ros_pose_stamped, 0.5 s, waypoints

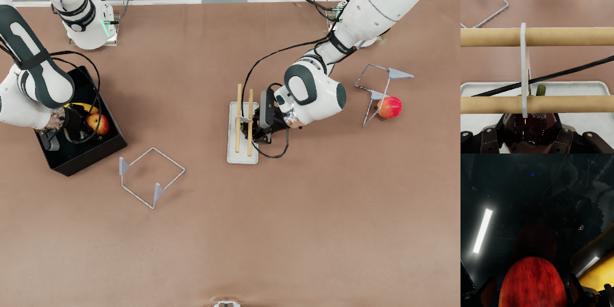R 401 -437 28, -22 37 -90, -86 -51 0, 89. L 414 86 30, -5 -68 -73, -100 7 1, 57. Camera 869 35 1044, -34 -1 -94, 0 100 -1
right_pose: {position: {x: 0.4010, y: -0.4371, z: 0.0279}, orientation: {x: -0.846, y: 0.484, z: 0.192, w: 0.110}}
right_gripper: {position: 0.0894}
left_pose: {position: {x: 0.4139, y: 0.0858, z: 0.0298}, orientation: {x: 0.635, y: -0.678, z: 0.250, w: 0.272}}
left_gripper: {position: 0.0574}

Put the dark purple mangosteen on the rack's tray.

right_pose: {position: {x: 0.3992, y: -0.4374, z: 0.0308}, orientation: {x: -0.846, y: 0.485, z: 0.193, w: 0.106}}
right_gripper: {position: 0.0494}
left_pose: {position: {x: 0.4146, y: 0.0874, z: 0.0298}, orientation: {x: 0.635, y: -0.679, z: 0.250, w: 0.271}}
left_gripper: {position: 0.0896}
